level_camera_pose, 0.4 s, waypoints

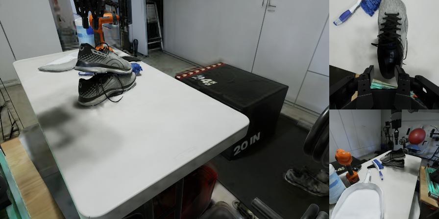R -272 156 813, -9 98 -16, 87 0 -49, 40. Camera 435, 0 55 84, 100 0 0
R432539453491598484587500451040

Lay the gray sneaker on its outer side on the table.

R431543458488597477589500454040
